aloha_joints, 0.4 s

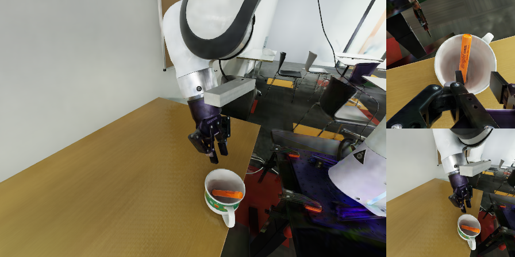R joints 9 13 -3 -129 18 118 23, 423 105 189, -40 23 -89, 50 87 0, 35. Camera 422 396 480, 20 -78 -59, -96 -27 3
[0.162, 0.222, -0.058, -2.246, 0.315, 2.058, 0.403, 0.42]

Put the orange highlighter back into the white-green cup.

[0.170, 0.223, -0.063, -2.251, 0.317, 2.063, 0.402, 0.42]
